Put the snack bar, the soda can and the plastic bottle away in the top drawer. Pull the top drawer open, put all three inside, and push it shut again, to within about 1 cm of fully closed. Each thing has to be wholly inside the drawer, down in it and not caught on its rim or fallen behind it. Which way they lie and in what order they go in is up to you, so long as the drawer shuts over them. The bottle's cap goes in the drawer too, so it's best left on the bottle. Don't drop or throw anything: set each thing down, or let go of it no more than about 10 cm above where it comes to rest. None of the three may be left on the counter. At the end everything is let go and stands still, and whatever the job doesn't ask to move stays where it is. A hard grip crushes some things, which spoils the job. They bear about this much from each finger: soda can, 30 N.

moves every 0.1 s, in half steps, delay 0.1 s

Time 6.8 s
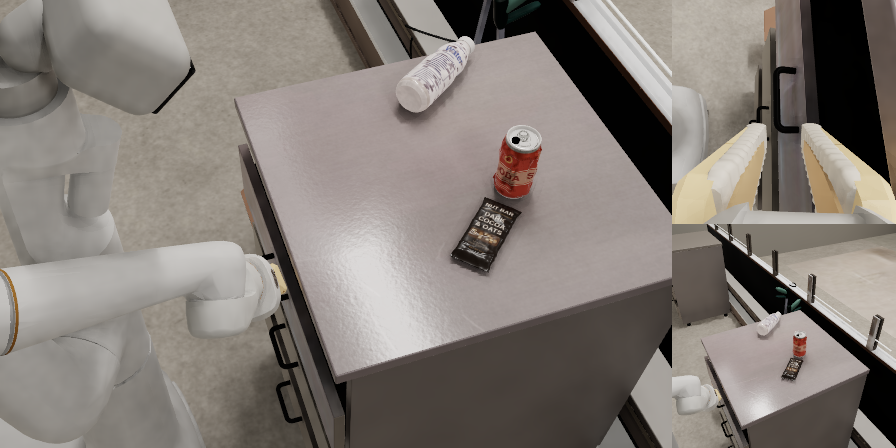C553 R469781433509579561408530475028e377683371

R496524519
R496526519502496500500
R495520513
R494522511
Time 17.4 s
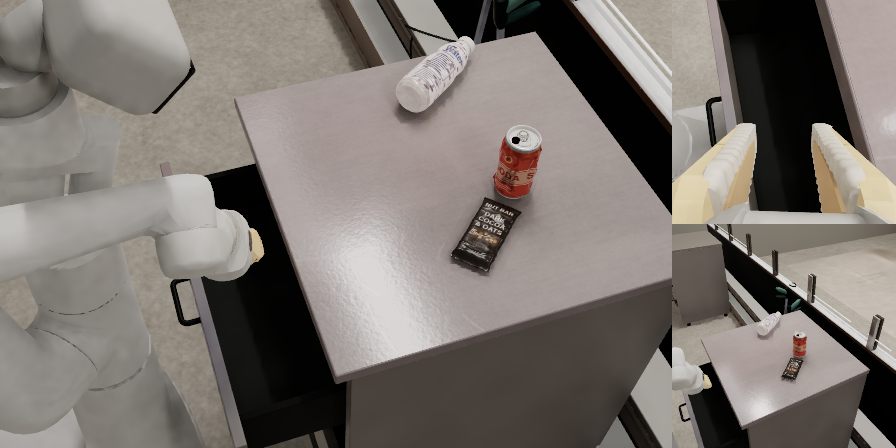C553 R461758433507584554401513492046e360683386

R520486500496504503500
R520486500496504503500
R520486500498504502500
R516490501
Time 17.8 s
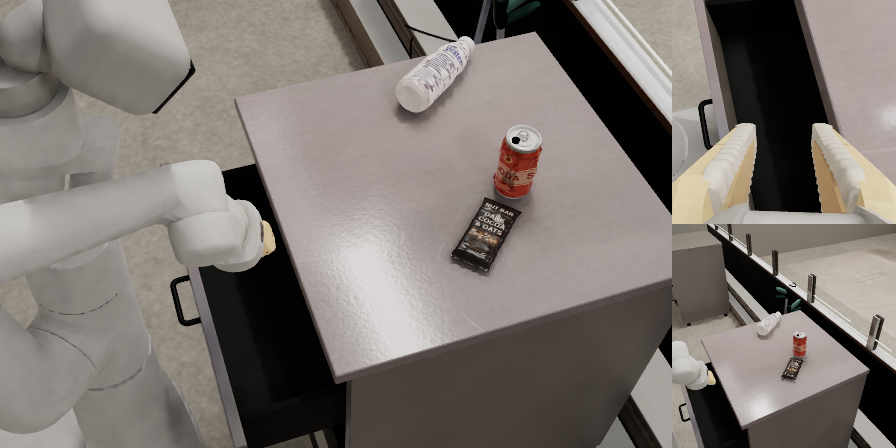C553 R465755433508585552401512495046e364682385

R518494500498504502513
R522496500496506503513
R527496501496504503507
R527496501498504502500
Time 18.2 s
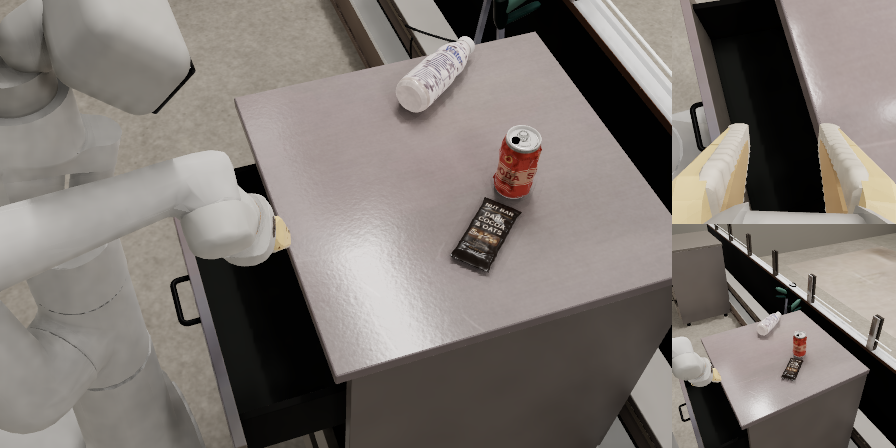C553 R470753433509586551401512499059e369681383

R525496501499504504500
R527496501497504505500
R527498503496504503500
R519500502
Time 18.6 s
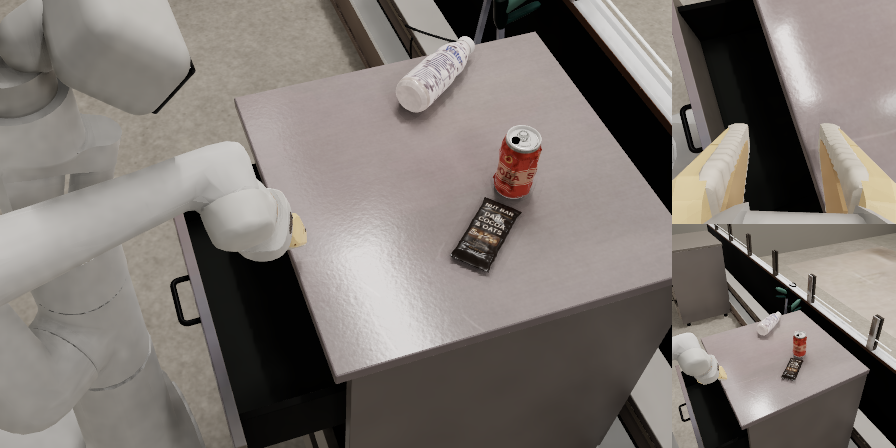C553 R476751433510587549401510502059e375681380

R519498502498504502513
R525498503498506502513
R527500503498504502508
R527500503496504503500
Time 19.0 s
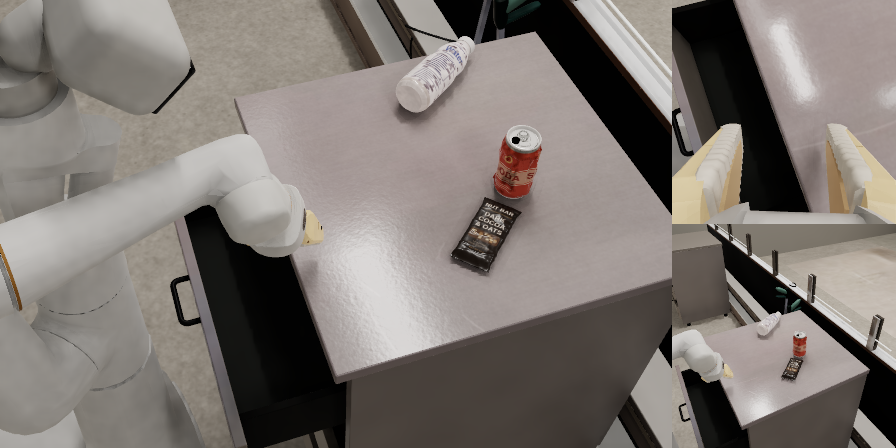C553 R481750434511587548401509506071e380680378

R527500503
R525500505498502502500
R527500503499504504500
R519500502499504504500
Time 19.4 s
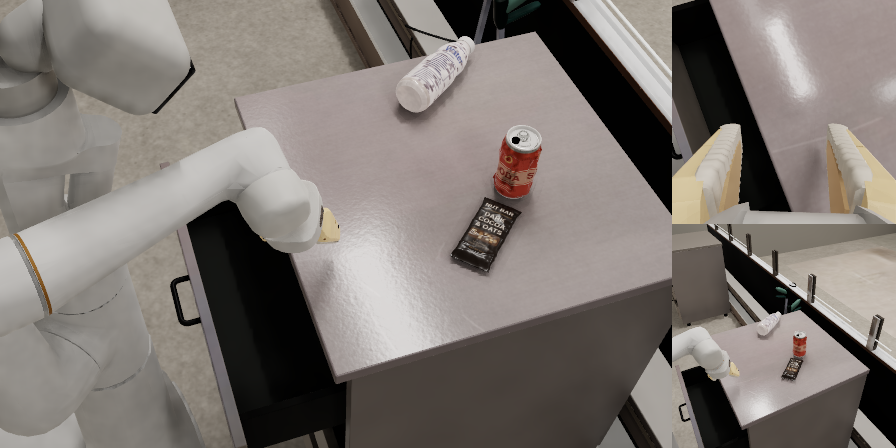C553 R487749434512588546401508509072e387680375

R521502502496504503512
R525500501496504503512
R525500505498502502507
R527500503498504502500
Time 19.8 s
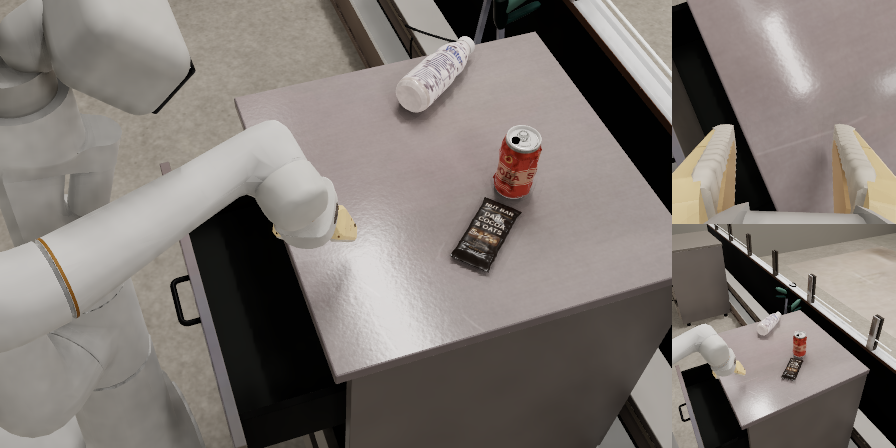C553 R492749434512589544401507513083e393681373

R529500500496504503500
R527500501496504503500
R527500503496504503500
R521500502
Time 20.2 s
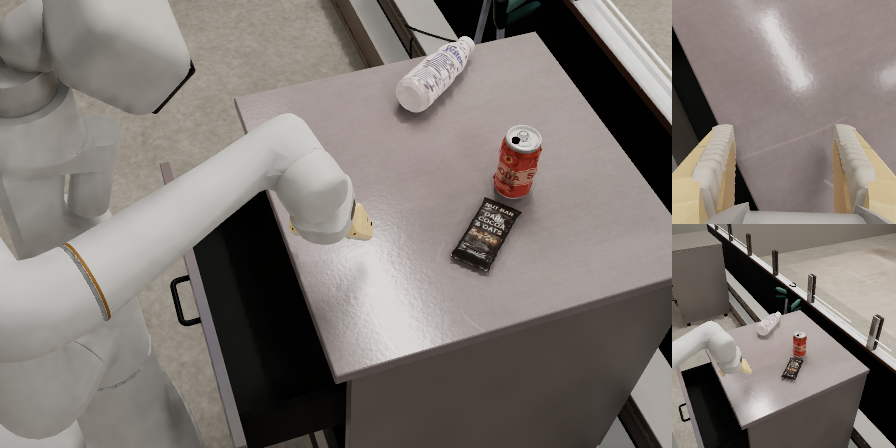C553 R498748435513590542402507516084e400681371

R521502504498502502512
R525502501498506502512
R527502501498506502507
R529502500496504503500
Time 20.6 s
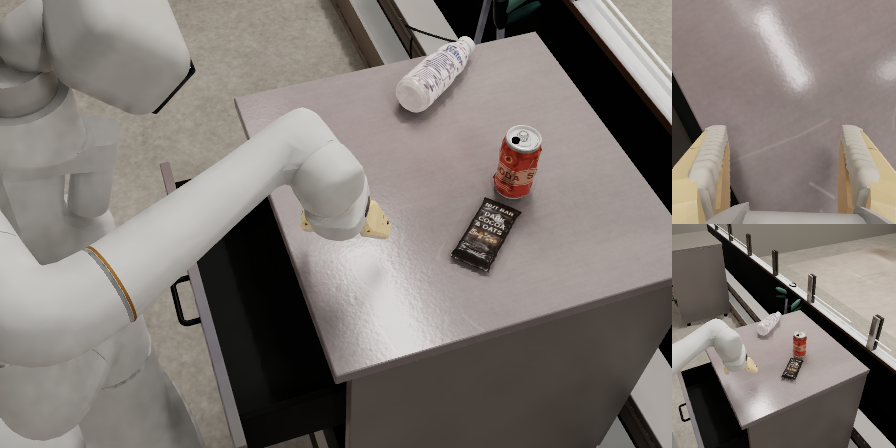C553 R503747435514590541402506520095e406682370

R529502502497504505500
R527502505497504505500
R529502502496504503500
R521502504
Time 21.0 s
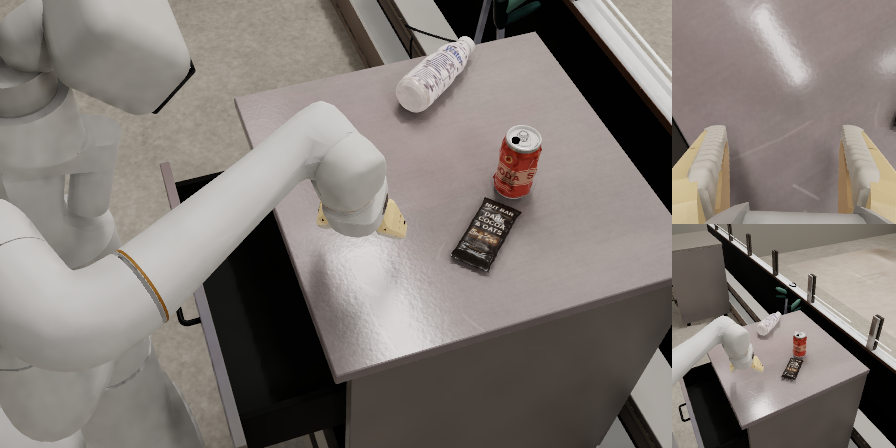C553 R509747435514591539403504524096e413683369

R521504502498502502500
R527506501498506502500
R529506502496506503500
R527506503496504503500
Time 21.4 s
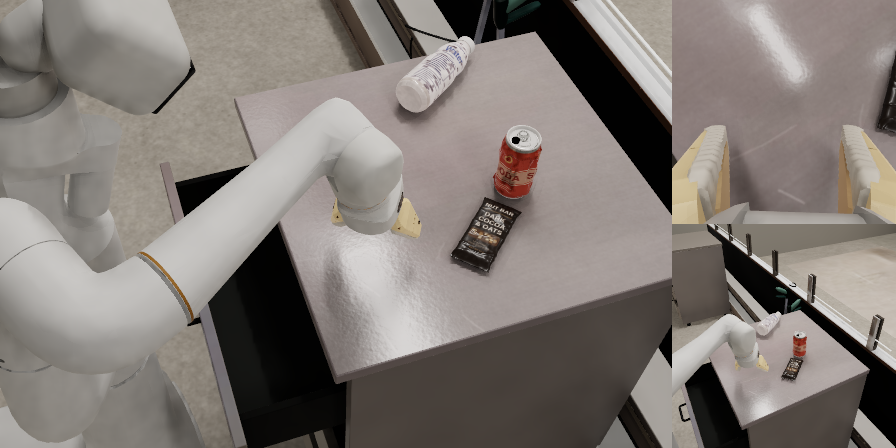C553 R514747436514592537404504527096e419684369

R527506503496504503500
R529506502496504503500
R529506504498504502500
R521506502
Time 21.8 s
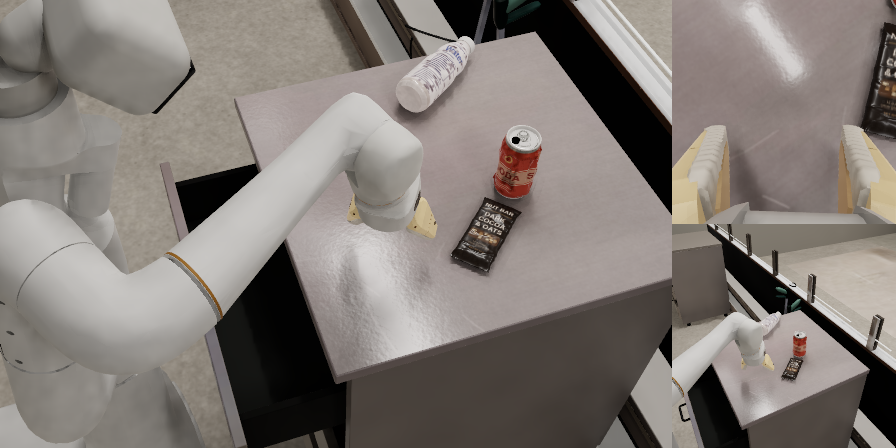C553 R520747436514593535405503530096e426685369

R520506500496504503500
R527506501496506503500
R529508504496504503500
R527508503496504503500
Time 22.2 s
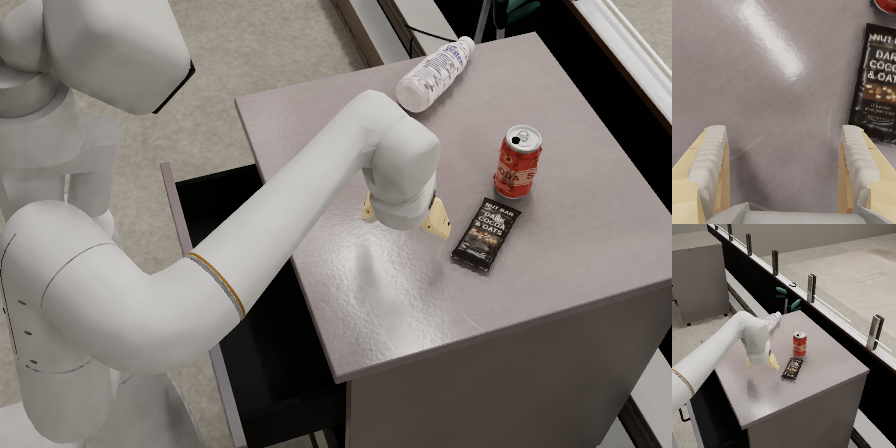C553 R525748436515593533406503534096e432686369

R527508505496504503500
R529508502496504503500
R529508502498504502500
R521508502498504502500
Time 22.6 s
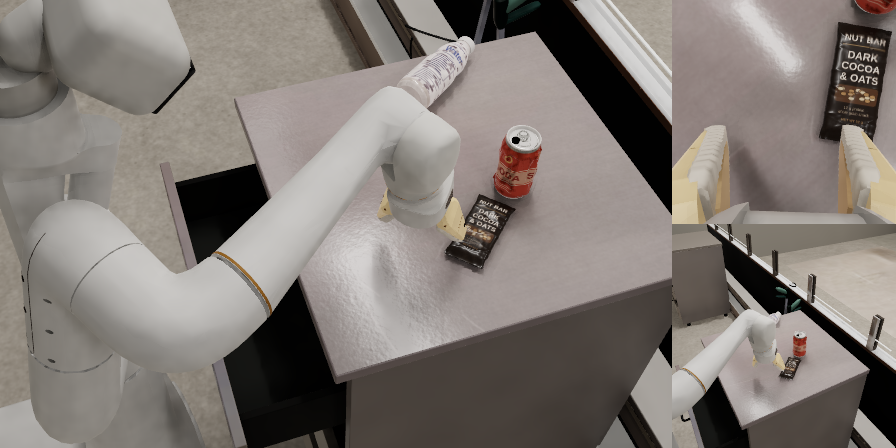C553 R531748437515594531407502537096e438687371

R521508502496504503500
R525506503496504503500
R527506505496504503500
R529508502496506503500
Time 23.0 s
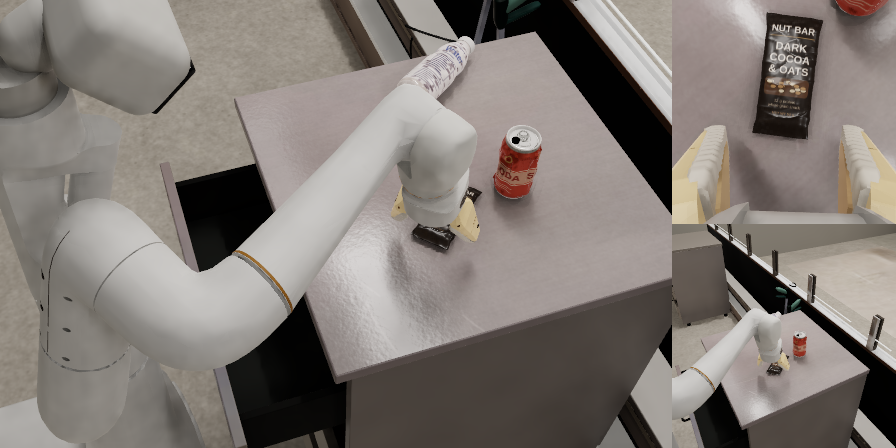C553 R536749437515594530408502540096e443689372

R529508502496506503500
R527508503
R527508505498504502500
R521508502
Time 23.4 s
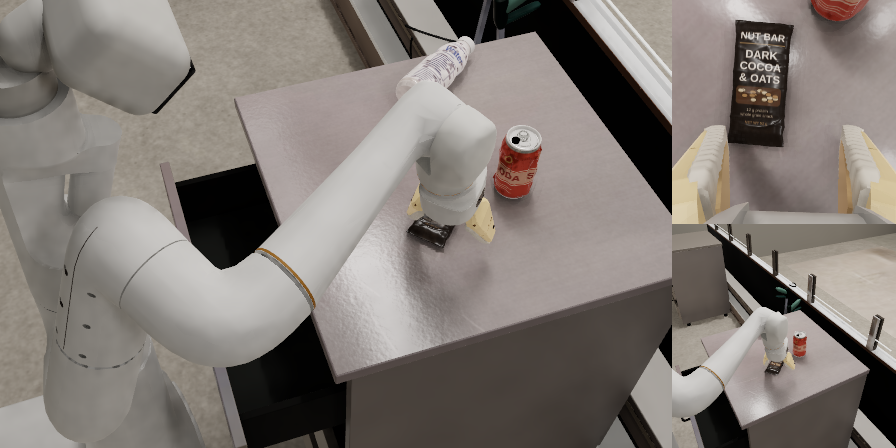C553 R542749437515595528410501544096e449690374

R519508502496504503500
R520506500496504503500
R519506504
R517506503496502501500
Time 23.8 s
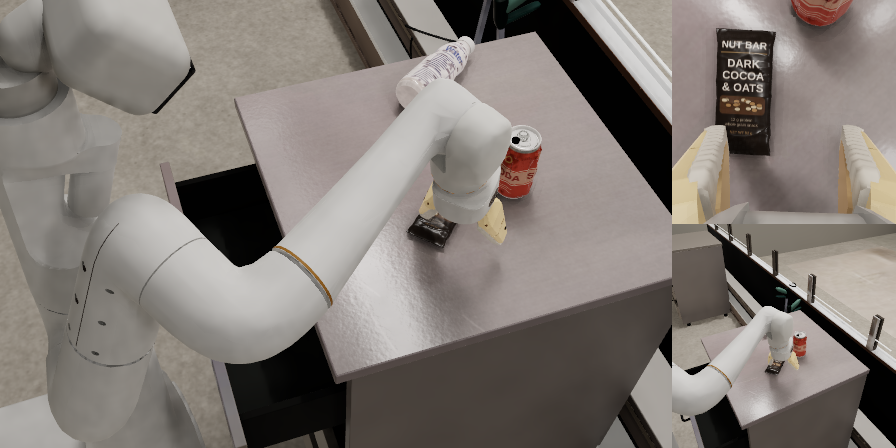C553 R546750438514595526411501546096e454691376

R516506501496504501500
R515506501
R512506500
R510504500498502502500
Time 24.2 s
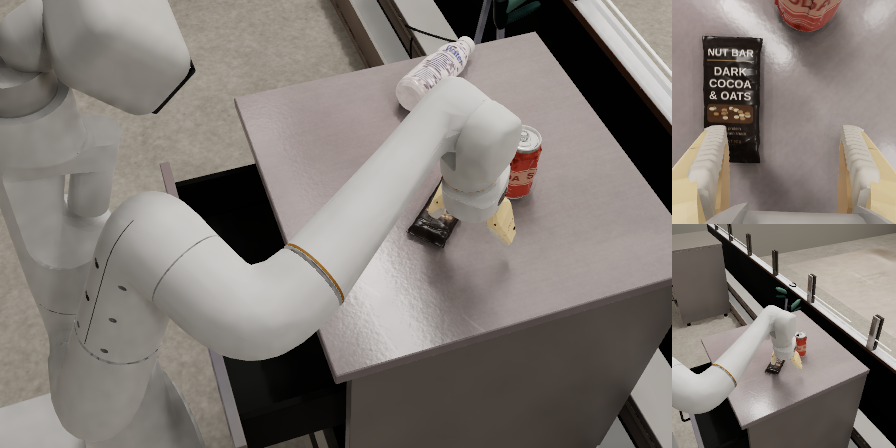C553 R549751438515596525412501548096e457692377

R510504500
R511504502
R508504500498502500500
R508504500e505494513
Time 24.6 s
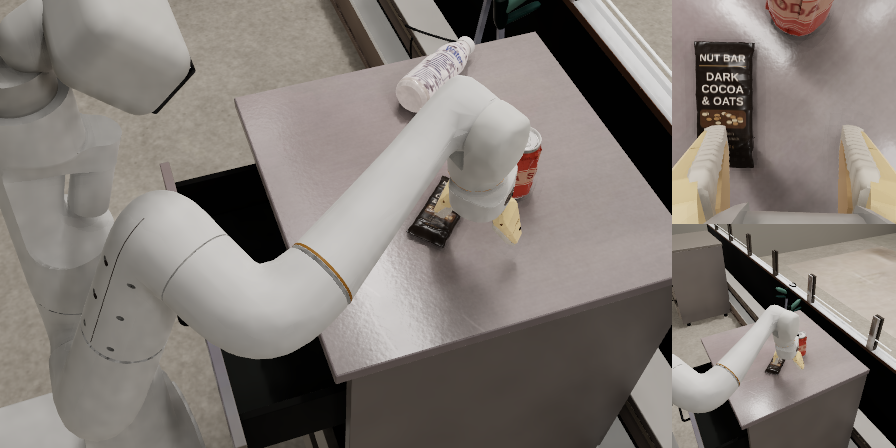C553 R551751438514596525413500549096e459693378

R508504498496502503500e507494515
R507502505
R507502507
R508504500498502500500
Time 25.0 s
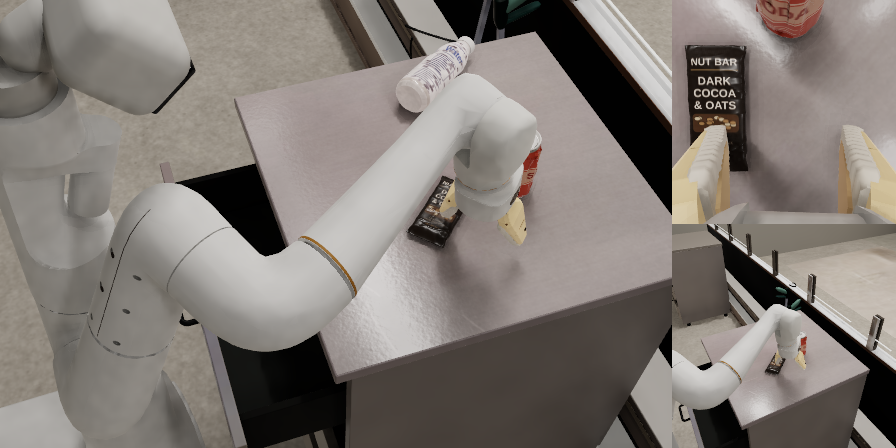C553 R553751438514596524413500550096e460693380

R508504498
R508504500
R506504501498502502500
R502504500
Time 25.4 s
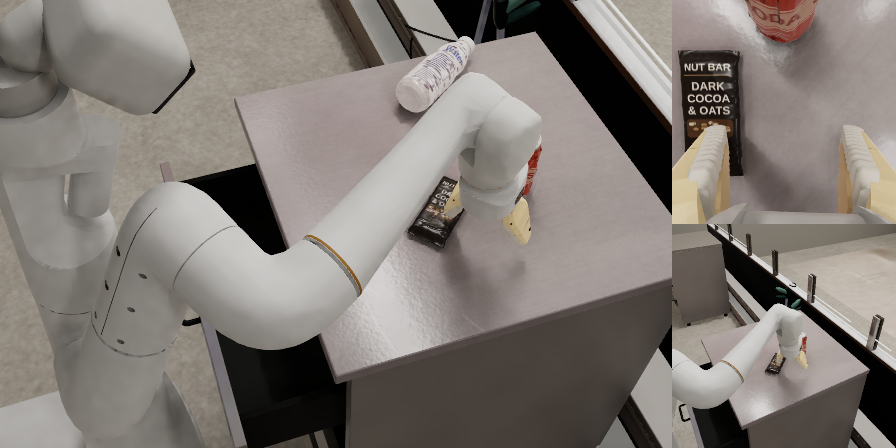C553 R555751438514596523414501551096e462693381

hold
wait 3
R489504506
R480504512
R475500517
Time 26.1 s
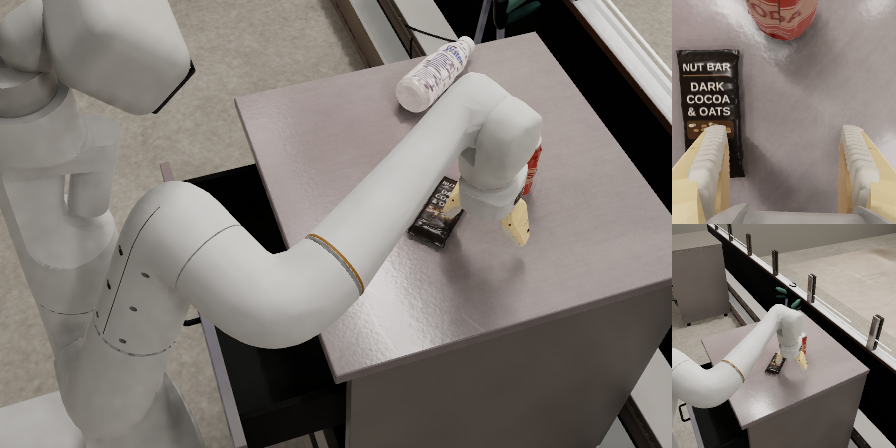C553 R554752439513597522414500552096e462693381

R474498515
R474498515
R474498515
R474498515
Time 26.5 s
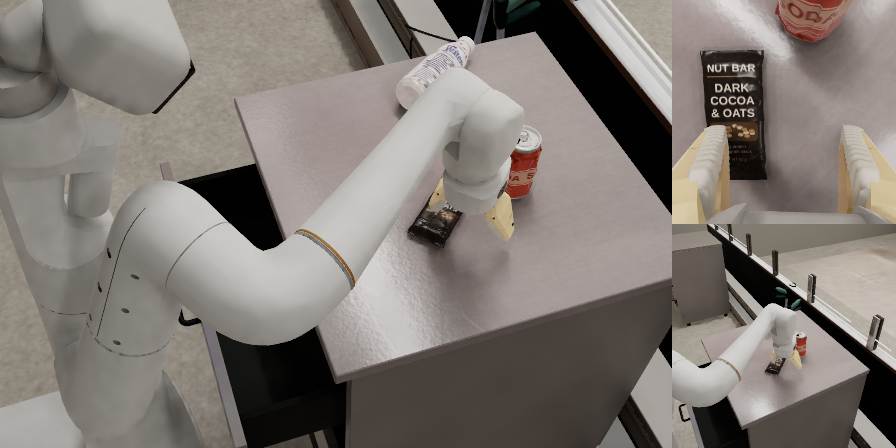C553 R549753442513597522414500551096e459692381

R480498510
R482500510
R478504513
R476504515
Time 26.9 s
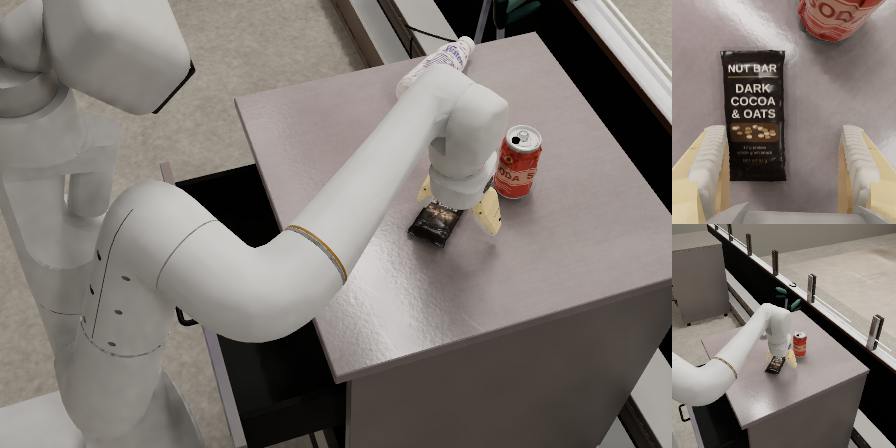C553 R545753445513597522414500551096e457691380

R476504515
R476504515
R484512513500500498493
R494520509500500498493
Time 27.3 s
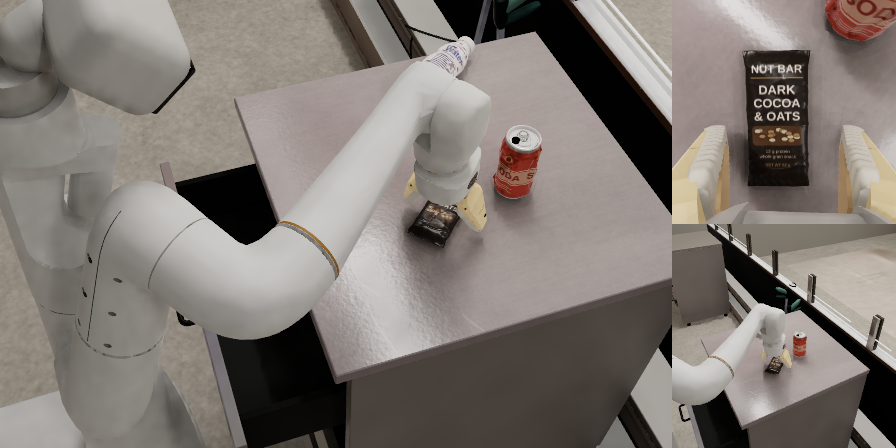C553 R540755448513597522414500551094e455690380

R498526509500500500493
R499516504
R500508500500500500486
R500502500500500500486
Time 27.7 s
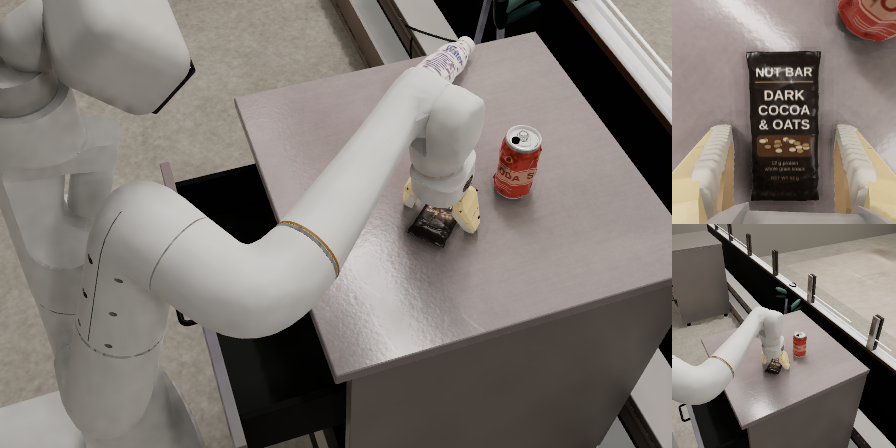C553 R540758450514597522414500551084e455690380

R500500498500500500486
R500500498500500500486
R500500500500500500486
R500500500500500500486
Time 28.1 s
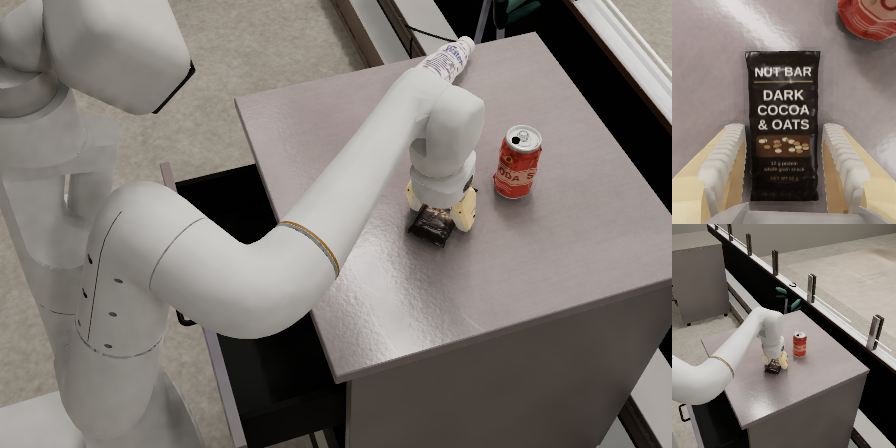C553 R540759450514597522414500551062e455690380

R500500500500500500486
R500500500500500500486
R500500500500500500486
R500500500500500500493
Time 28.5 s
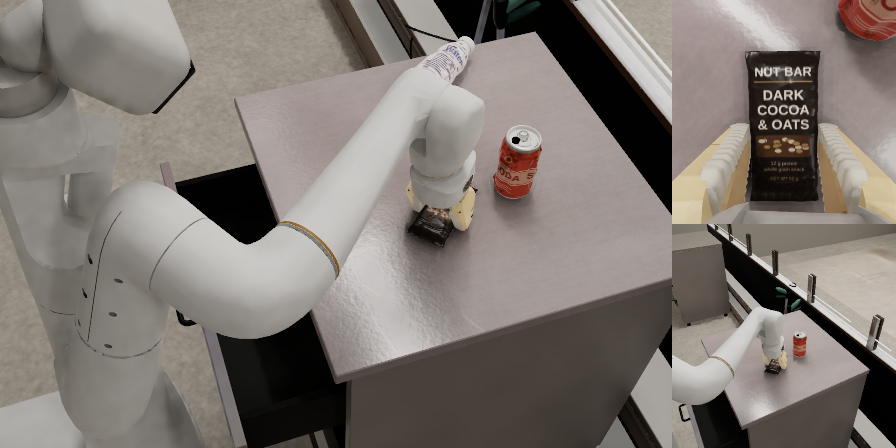C553 R540759450514597522414500551056e455690380

R500500500500500500493
R500488500500500500493
R500476500
R500468502
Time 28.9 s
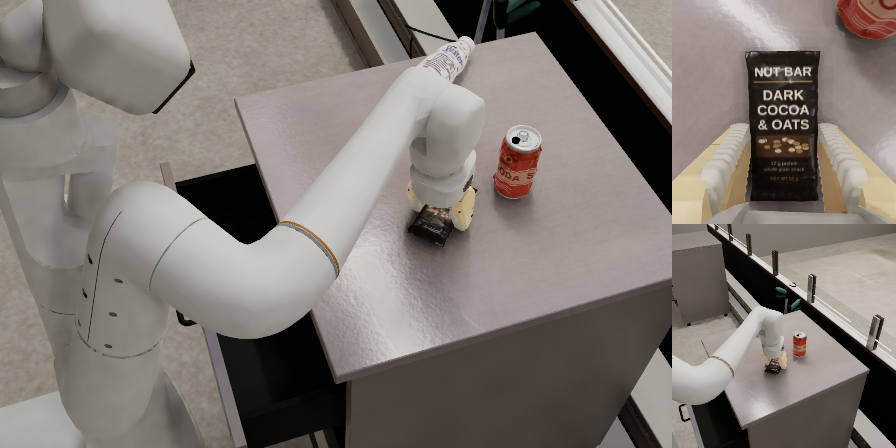C553 R540758449513597522414500552056e455690380

R499478504
R492482502
R484478499
R481474498
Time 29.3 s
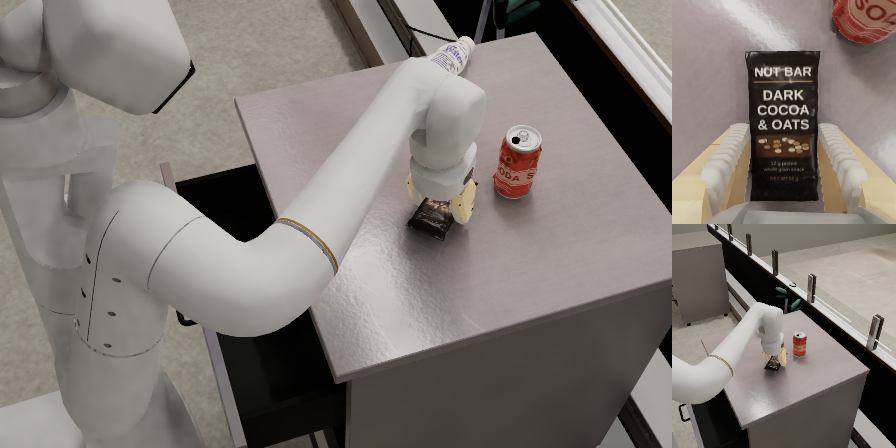C553 R539754449513597522414500552056e454689380

R481474498
R481474496
R479472496
R485480499
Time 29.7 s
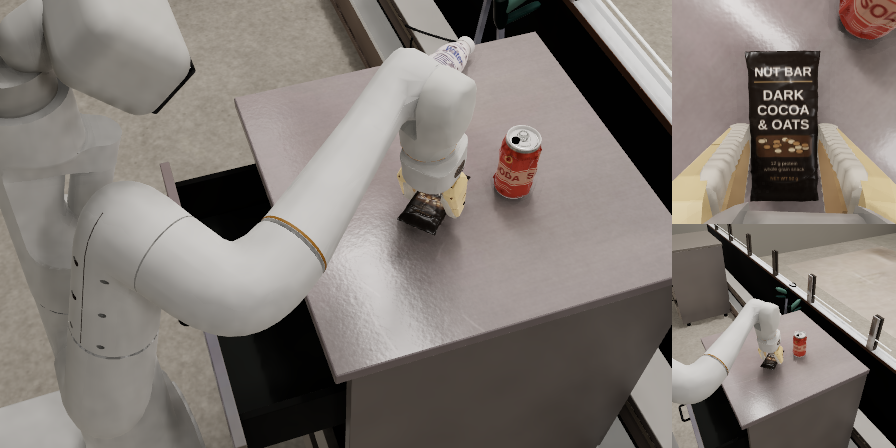C553 R535749448513597522414500551056e451688379

R494490501
hold
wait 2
R487498498502496500490
R477498496502492498490
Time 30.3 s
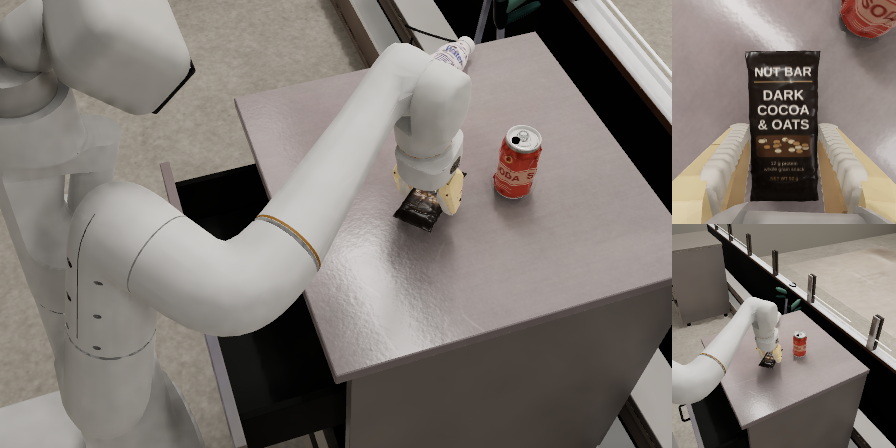C553 R533747448513597522414500551056e449687379

R474498491499492496490
R472498491500492498490
R472498491500490498490
R472498491500490498490
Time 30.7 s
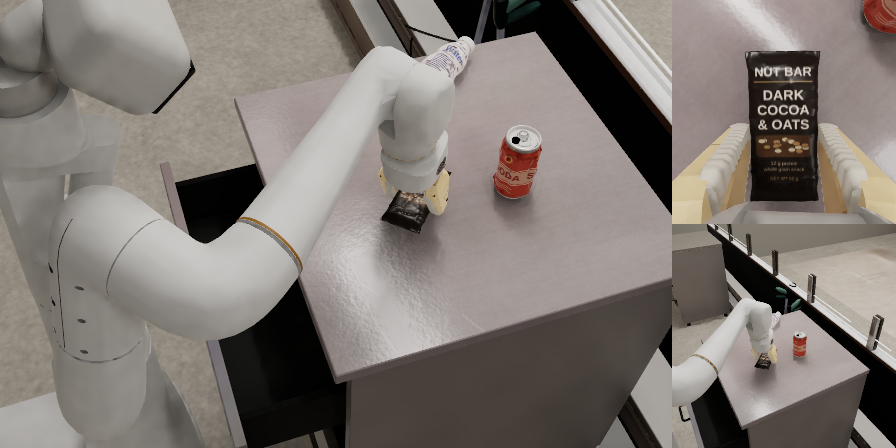C553 R528747448513596523411501545056e444686376

R472498491500492498490
R478498492500494498490
R478498492500494498490
R474498493500492498490
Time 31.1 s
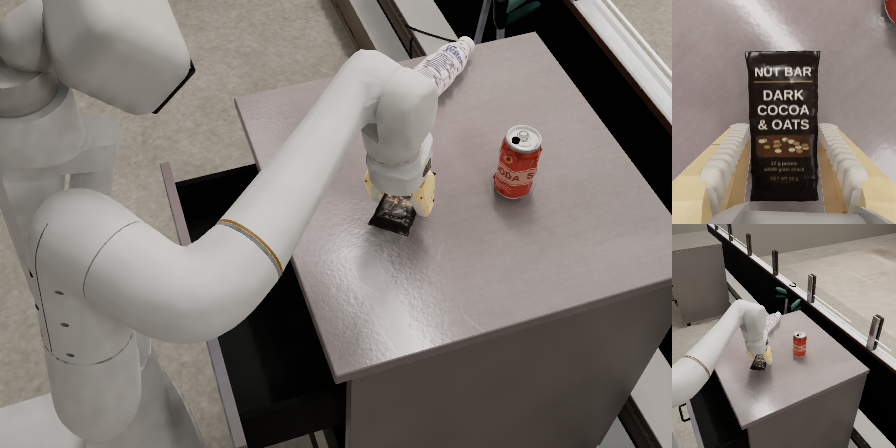C553 R523747446513596524408502540056e439685375

R472498493502490498490
R472498493501490496490
R474498491499492496490
R472498491500492498490
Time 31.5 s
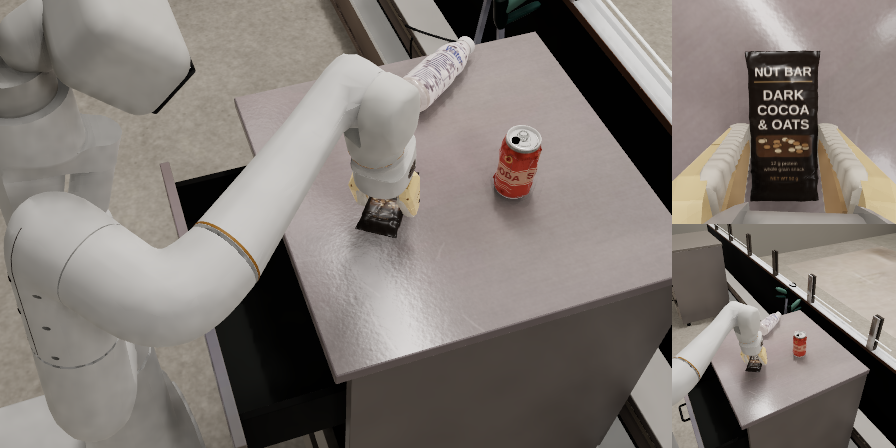C553 R517747445513596525406504533056e433684373

R472498491500492498490
R478498492500494498490
R478498494500492498490
R474500493500492498490
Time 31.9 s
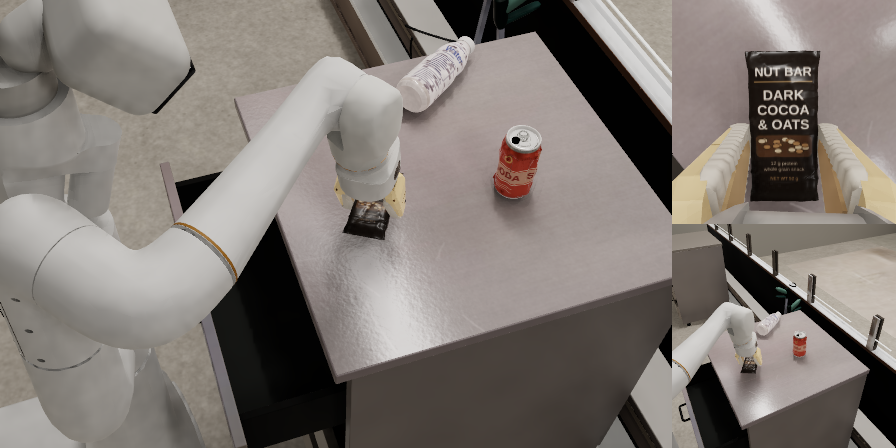C553 R512747444512596525404505528056e427683372

R472500493500492498490
R472500491500492498490
R472500491500492498490
R472500491499492496490
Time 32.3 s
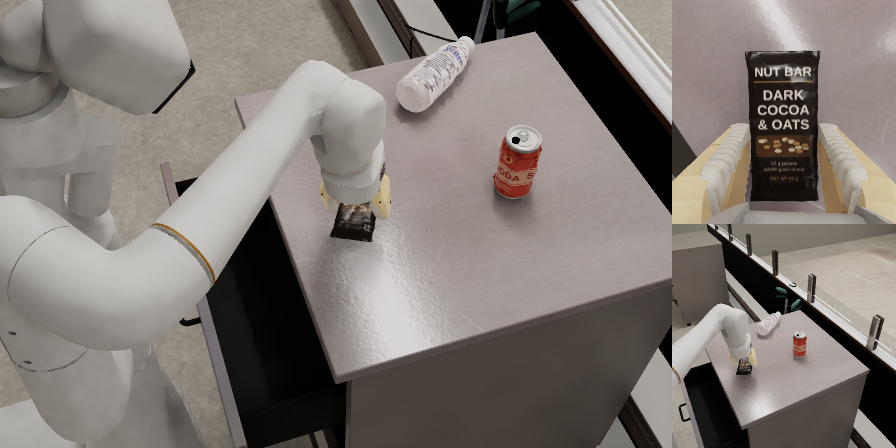C553 R506747443511596526403506522056e421682371

R472500493501490496490
R478498494502494498490
R480498492500496498490
R476502493500492498490
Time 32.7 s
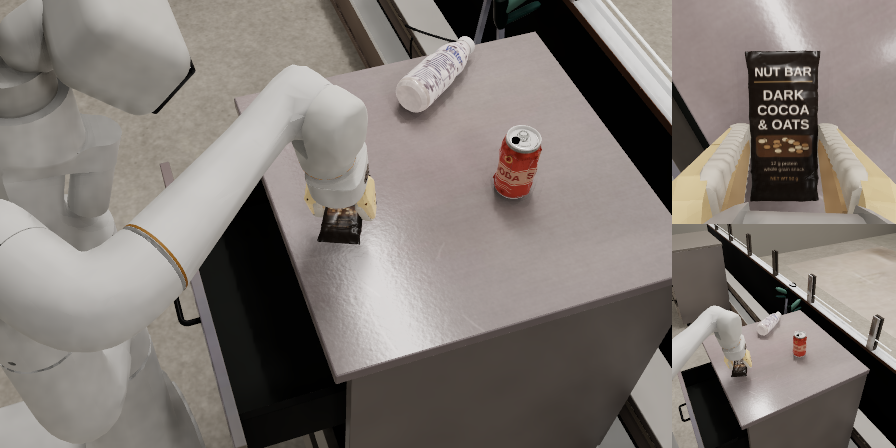C553 R501747442512596527402507516056e415682370

R472502493500490498490
R472500491500492498490
R472500493500492498490
R472502493500492498490
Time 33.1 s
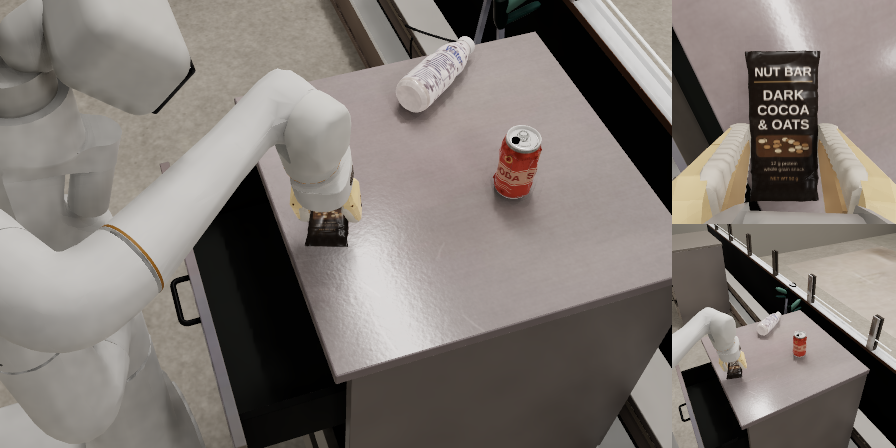C553 R495747441511596527401508510056e409681370

R472502493500492498490
R478500494
R478500494500494498490
R474502493499492496490
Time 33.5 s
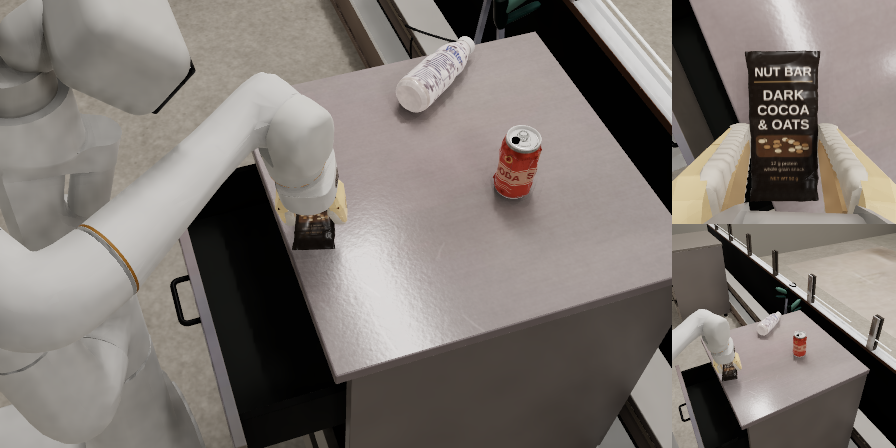C553 R490747440510596527401509505056e403681370

R474502491499492496490
R472500491500492498490
R472502493502492498490
R474502493502492498490
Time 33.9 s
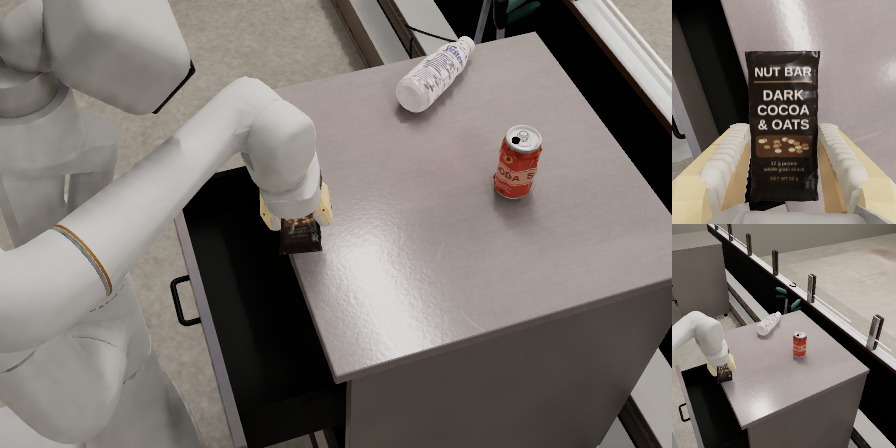C553 R484748438509596528401510498056e396681370

R474502491500494498490
R480500492500496498490
R478502494499494496490
R476506493500492498490
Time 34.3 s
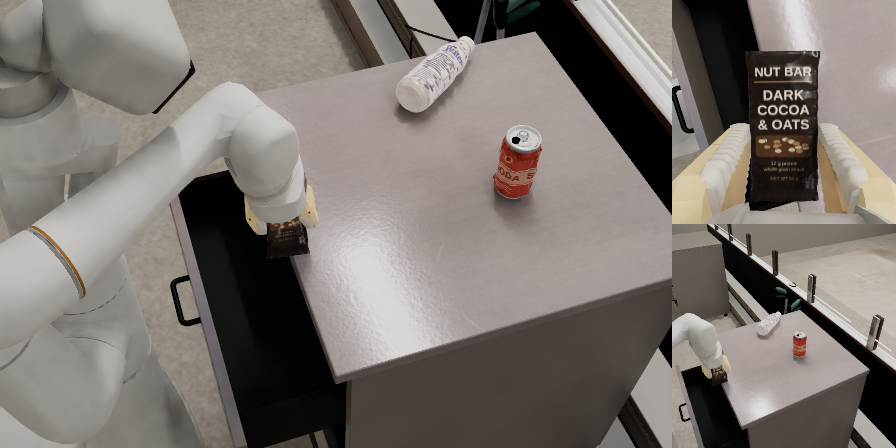C553 R479748437509595529401511493056e390682370

R474506491500492498490
R474506491500492498490
R474506493499492496490
R474506493499492496490
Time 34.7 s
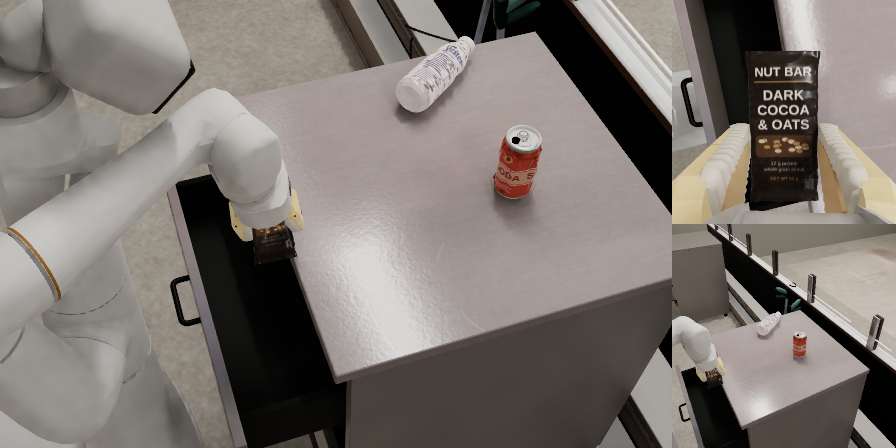C553 R474750436508595529402512487056e384683370

R472506493500492498490
R478504494502494498490
R487512495502494498490
R489522496500494498490
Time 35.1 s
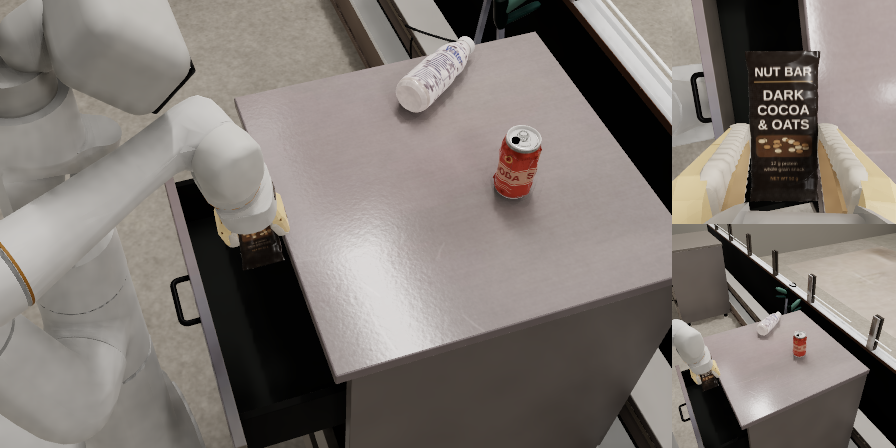C553 R469751435508595529403514482056e378684369

R487526496500494498490
R485526497500494498490
R487526496500494498490
R487526498500494498490
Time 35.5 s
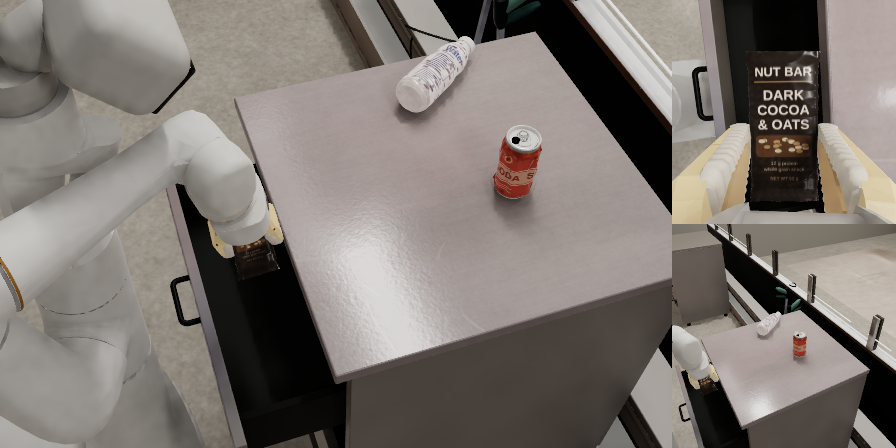C553 R466756434508595530404515478056e375685369

R485526497500494498490
R489520498
R496520499500496500490
R498526500
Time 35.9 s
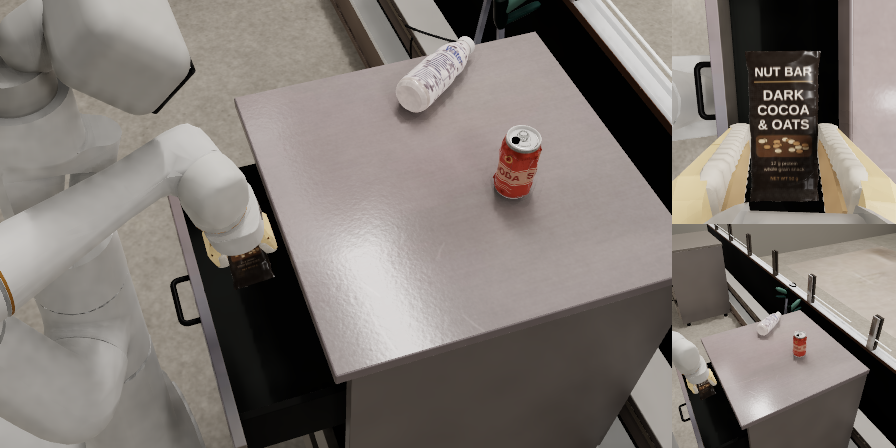C553 R464761433508595530404516475056e373686369

R498530500500496500490
R496530501
R496530499
R498530498500496498490
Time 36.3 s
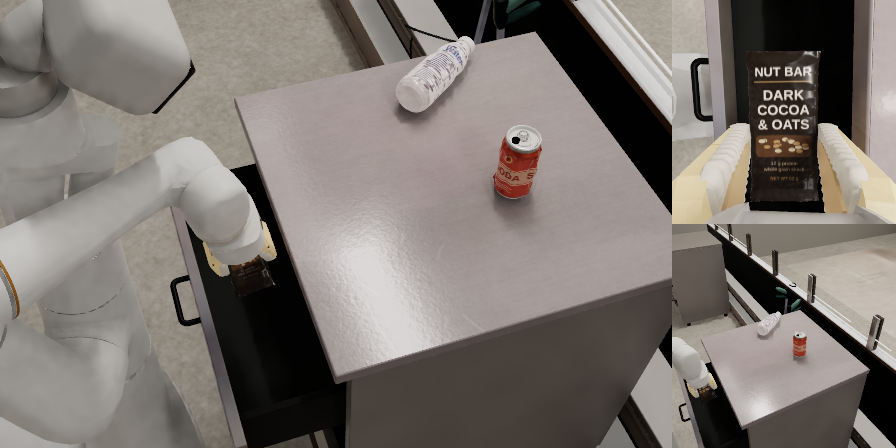C553 R463767433507595530405516473056e374686368

R498530500
R498522500
R500522500
R502528500
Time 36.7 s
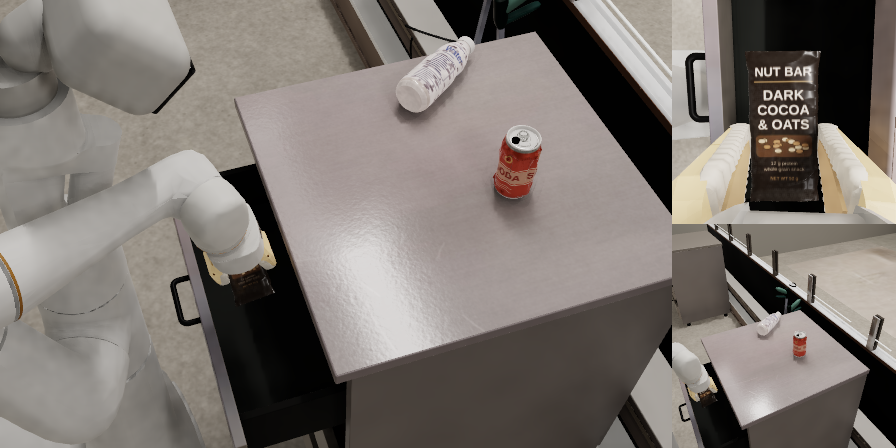C553 R463772433508595530405516472056e374686368

R502532500
R502532502
R502530502
R500530500
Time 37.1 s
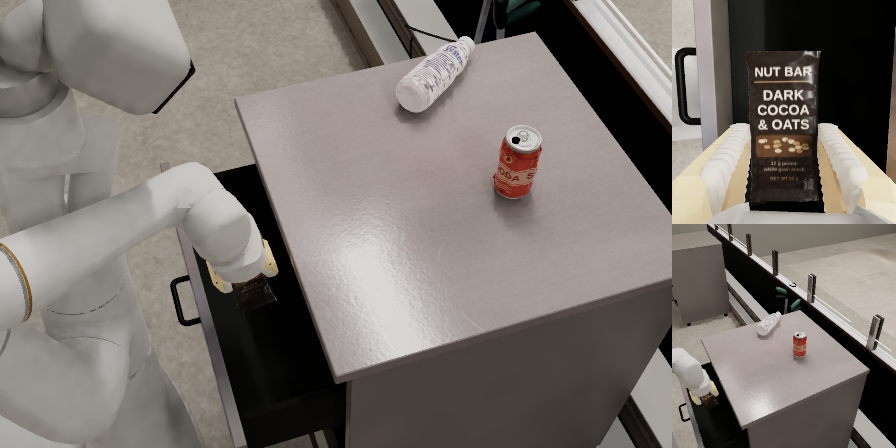C553 R464777433508595530406517472056e376686368

R500532500
R502526500
R502524502
R502528502
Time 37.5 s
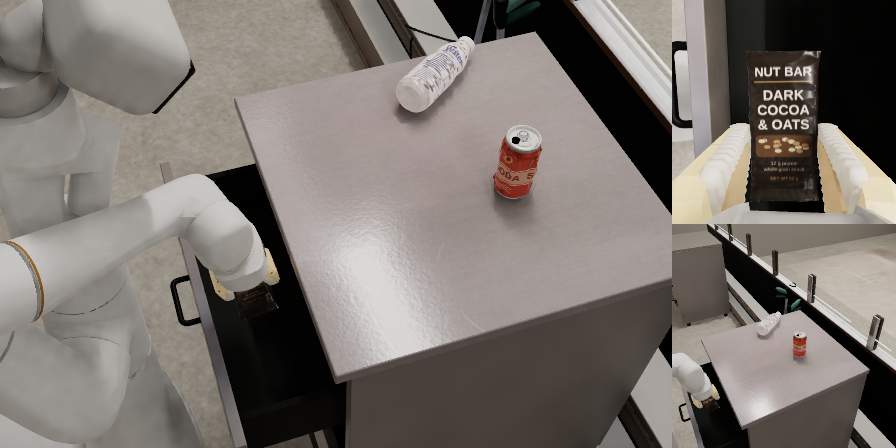C553 R464783434508595530406517472056e379685369

R502532500
R502532500
R500532502
R500532502
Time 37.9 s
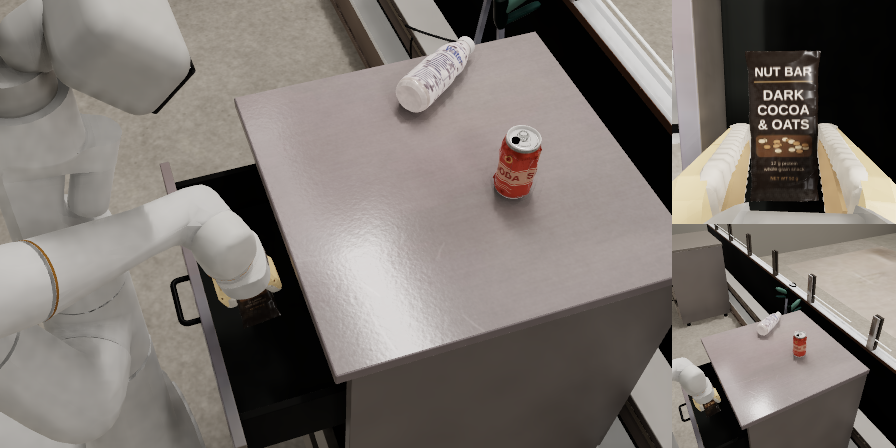C553 R464788434508595530406517472056e382684369

R502532500
R502524500
R502524500
R502528500
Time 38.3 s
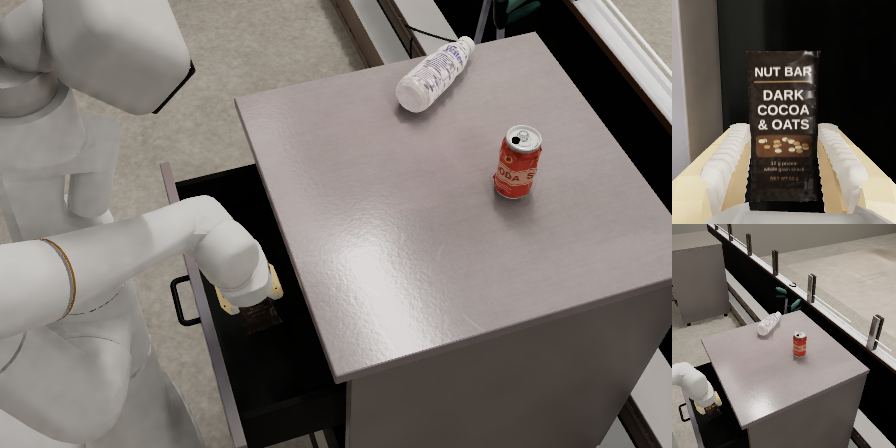C553 R465794434508595530405517472056e386683370

R502532500
R502532500
R502532500
R502532500
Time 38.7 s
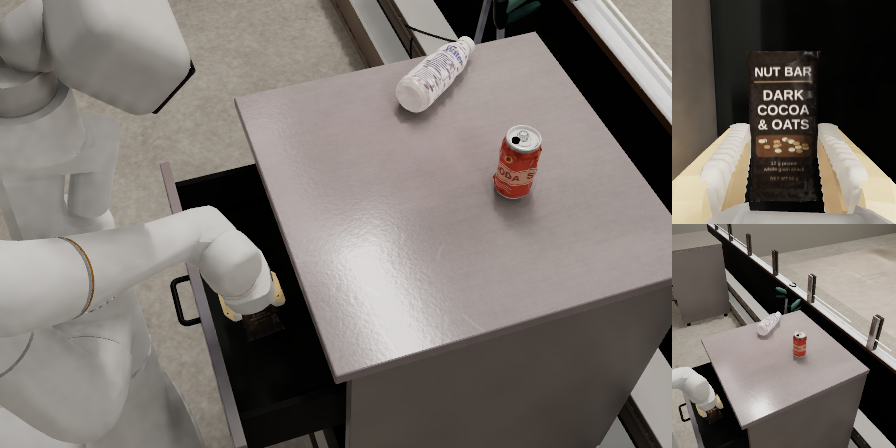C553 R465799434508595530405517472056e390683370

R500530500
R500526500
R502524500
R502522500
